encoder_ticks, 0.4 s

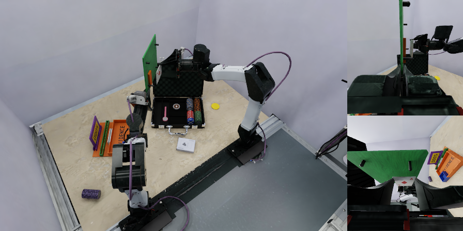R joints 11 94 66 29 -44 95, 421 -80 335, 58 81 0, -6 5 -100, 62. L joints -31 89 38 75 14 -7, 366 38 304, 64 -66 39, -72 -70 1, 5. Camera -248 336 980, 50 -36 -78, -58 -82 1
2174,3113,2793,2374,1548,3126,62,1700,3065,2482,2905,2210,1974,5

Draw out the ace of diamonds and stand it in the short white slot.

2239,3063,2701,2408,1611,2929,45,1761,3030,2583,2641,2220,2020,0
